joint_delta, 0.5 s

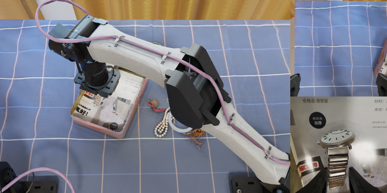R joints 58 151 140 -79 0 79, 270 114 35, 0 0 -100, -37 -93 0, 25. L joints 13 75 92 -79 7 12, 277 357 305, 48 0 -88, -1 -100 0, 90. Camera -87 1 718, 45 -1 -89, -2 -100 0

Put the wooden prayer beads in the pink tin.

R485378408489500476501
